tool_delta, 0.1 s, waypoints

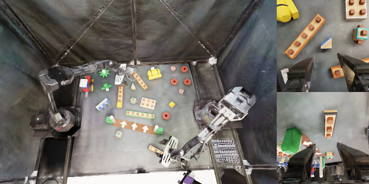R 109 956 89, -44 87 22, -46 0 -89, 47. L -70 966 518, 49 87 -12, -23 -1 -97, 51. Camera 1033, 0 91 42, 100 0 0

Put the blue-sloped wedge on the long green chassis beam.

R500500500500500500501 L498501553500500500507
